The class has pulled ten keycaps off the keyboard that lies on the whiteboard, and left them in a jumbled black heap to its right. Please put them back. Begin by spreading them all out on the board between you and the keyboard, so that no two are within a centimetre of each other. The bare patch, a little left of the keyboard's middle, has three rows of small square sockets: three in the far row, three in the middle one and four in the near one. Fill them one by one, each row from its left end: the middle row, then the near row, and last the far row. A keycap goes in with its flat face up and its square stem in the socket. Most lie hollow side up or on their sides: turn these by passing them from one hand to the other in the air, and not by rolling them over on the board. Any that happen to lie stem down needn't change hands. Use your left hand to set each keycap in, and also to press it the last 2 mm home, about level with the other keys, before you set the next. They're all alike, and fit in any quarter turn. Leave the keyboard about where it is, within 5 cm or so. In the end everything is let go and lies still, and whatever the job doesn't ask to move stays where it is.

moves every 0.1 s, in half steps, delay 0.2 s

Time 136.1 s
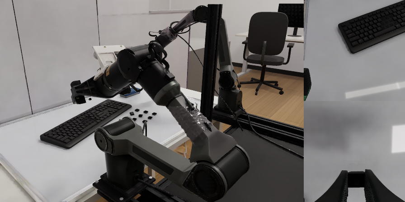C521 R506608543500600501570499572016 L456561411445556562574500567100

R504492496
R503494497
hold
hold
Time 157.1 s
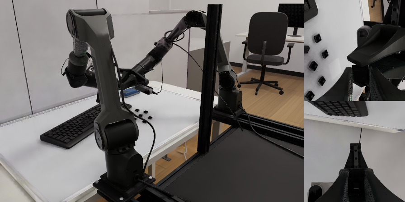C521 R468585493439538430579514440018 L468584499553540575533409525015

hold
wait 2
R507496510 L494494492
R514492517 L490490485
R517490517 L490488479
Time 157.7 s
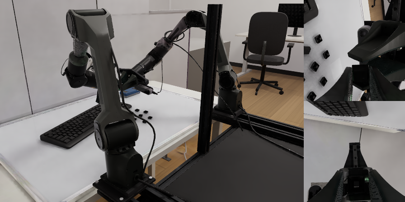C521 R468585493440537430579514440025 L467584499553540575534409525015

R517490520 L491488478
R519490518 L494488477
R519492515 L497490477
R519494515 L497490477
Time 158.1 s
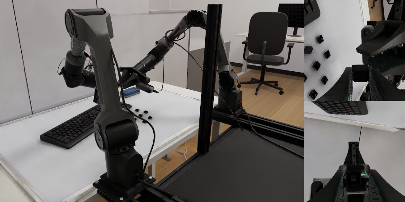C521 R469583495440537429579515440025 L465583497553540575534409525015

R520496514 L497490477
R517498511 L500492483
R513498507 L503494489
R509500503 L506496491
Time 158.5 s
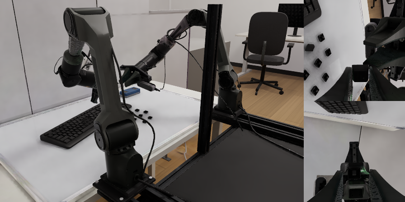C521 R471582497440537429579515440025 L463582495553540575534409525015

R509500503 L506496491
R509500503 L506496491
R509500503 L506496491
R506502503 L504498493
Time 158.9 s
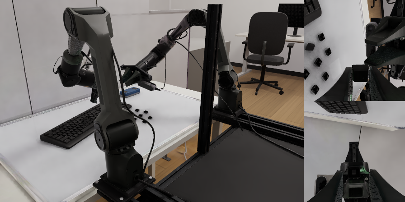C521 R471582498440537429579515440025 L463582494553540575534409525015

L501498496
hold
hold
hold
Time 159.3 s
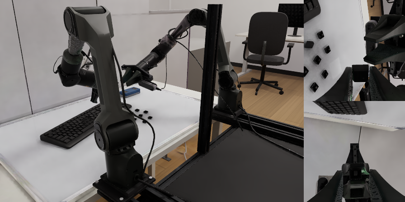C521 R472582498440537429579514440025 L464581493553540575534409525015

hold
R500500500500500500506 L484502488490498504490
R500500500500500500506 L467504474480494509490
R500500500529484534500 L454514475471490513490
R500500500558468567500 L445524485466486517490
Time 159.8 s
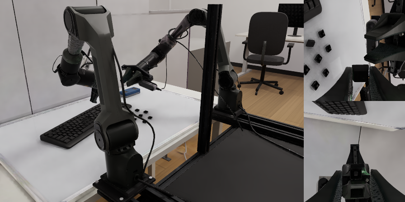C521 R472582498440537429579514440028 L463581492553542573534410527015

R500500500581454592500 L442532494465484522490
R499498499586450601500 L441534498465484522490
R497498500588450602500 L441536501465484522490
R497498500589450603500 L443536504465484522490
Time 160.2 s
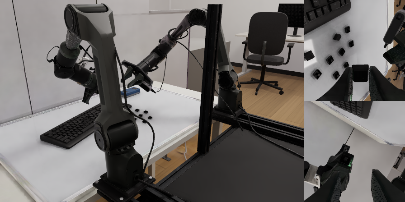C521 R472583499440537429575555465030 L456586487546559566538419545015

R506508500576468565500 L448538505465484522490
R516518498563490527500 L449544504464486520490
R520530500552508501500 L448544505464486520490
R523536500549512492500 L446544506464486520490
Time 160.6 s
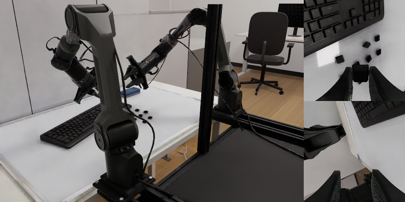C521 R471584501439540432543589513030 L448591485534576556542435563015

R524538501549512492500 L448542505465486522490
R523538502549512492500 L446542506466484520490
R524538504551512494500 L448540505466486520490
R524538504551510494500 L451540505465486519490
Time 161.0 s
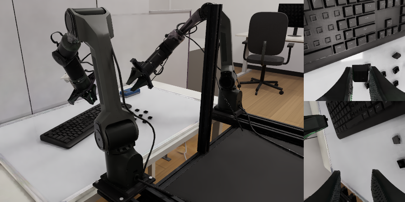C521 R476589502437558448547582534030 L440598483523589539544454578015

R524536507551508496500 L455542504465486519490
R524536507552506498500 L456544502465488519490
R526534508554504499500 L463546501465488519490
R526534508552504501500 L469548500465488519490
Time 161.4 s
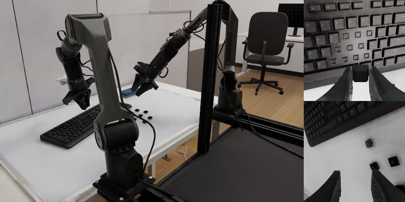C521 R481594502438571468551568552030 L431604481511597522541476588015

R524532510554502502500 L484540502473492516490
R524530510552500503500 L496532504483494512490
R523528511554496505500 L502522507492498509490
R521526510552494506500 L503516511497500506490
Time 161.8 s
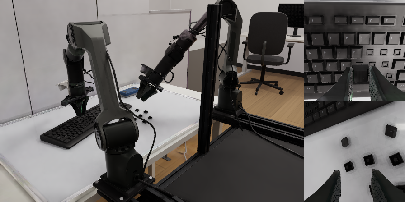C521 R487599502439578488551551569030 L427610479502600504537496593015

R519526510552492509500 L503514511
R517526508552490509500 L504514510500504503490
R516528510551488508500 L504516510
R513526510550488506500 L507520507
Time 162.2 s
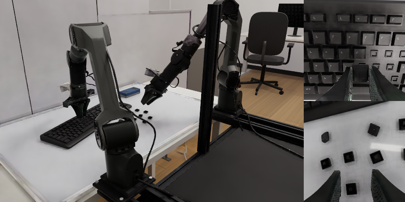C521 R491603503437578506547532582030 L428611478500600501536500593015

R506516508535492507500 L507518507
R500514508527494507500 L506518508
R497514506520494505500 L503516511501504504490
R499516504518494504500 L502514513
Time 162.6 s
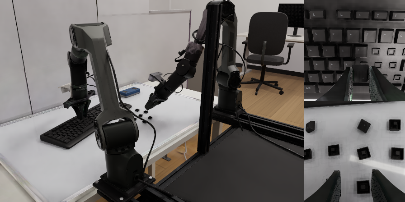C521 R494607503435574518541514590030 L428612477500600499537501593015

R497514503517494503500 L502514513
R497514503516496504500 L503514511
R499514504516496504500 L503514511
R497510503513496504500 L503514511
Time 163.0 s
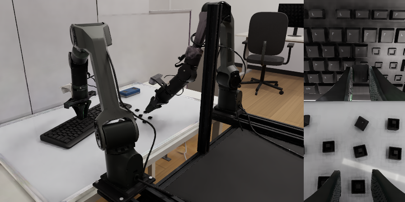C521 R495610504435573522538507592030 L429613477499600499537502593015

R496504504510496504500 L502512513
R494500503507498504500 L502512513
R494498503507498504500 L502510513
R494498503507500504500 L502512513
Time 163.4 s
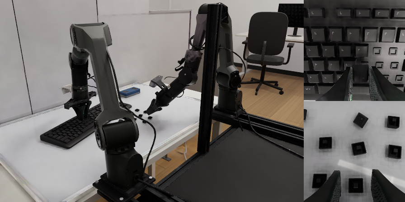C521 R495611504434572524537504593030 L429613477499600499537502593015

R494498503506500503500 L502510510
R494498503 L500506506
R497498503
hold
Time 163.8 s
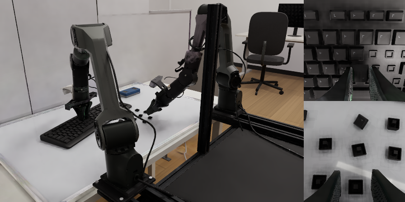C521 R495611504434571525537502593030 L429615478498600500538501592015

hold
hold
hold
hold
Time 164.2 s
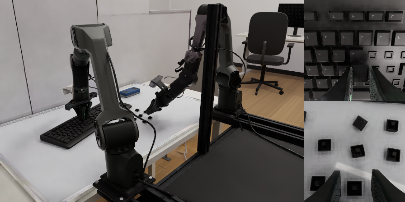C521 R494611504433570525537501593030 L429615478498600500538501592015

hold
R499512496 L500502500
R497524494 L501504499
R497522494500498500500 L501504499
R496518493499498499500 L503504497
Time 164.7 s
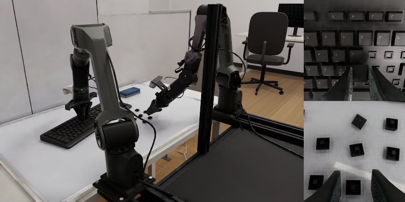C521 R495612505434571526537500593030 L429615479498600500538501592015

R494516494 L503504497497502500490
R496516496 L504504499
R494514497 L503504500
R494506497 L503504500
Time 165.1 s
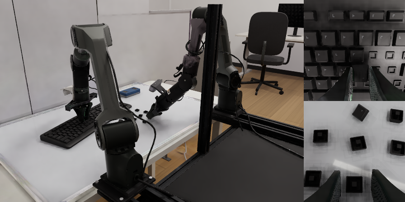C521 R495616504435572526536499593030 L429616478498600500538501592015

R496502499 L503504497
R496498499 L503504497
R496498499 L504506499499502501490
R496498499 L504504499
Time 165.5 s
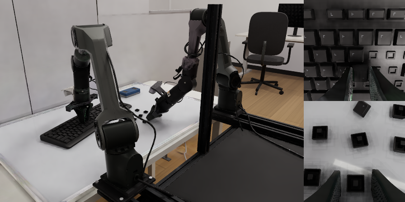C521 R495618504435572526536500593030 L429616478498600499539502592015

R496498499 L504504499
L503504497
L503504497
hold
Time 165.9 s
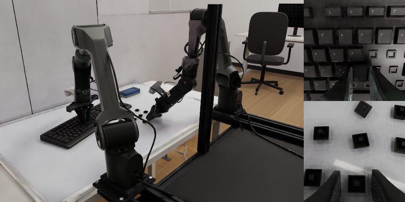C521 R495618504435571525536500593030 L430617478497600498540502592015

hold
hold
hold
R500500500501502499479 L500500500500500500514
R501500501501502499479 L500500500500500500507
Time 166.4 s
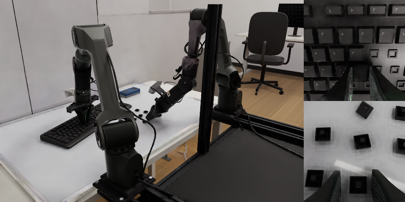C521 R494618503434571525536500593030 L430617478497600498540503592015

R501500501500502500490
R503502503500502497494
R503502503500500497494
R503502500501500499494
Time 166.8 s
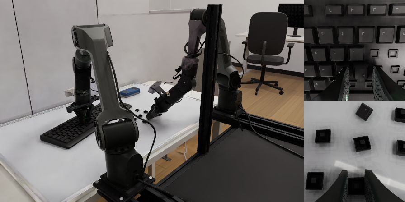C521 R494617503434571525536500593016 L430618478497600498540503592022

R501502499500500500504
R501474499 L500494500501500501500
R501450501 L500488500
R501438499 L500484500503500503500
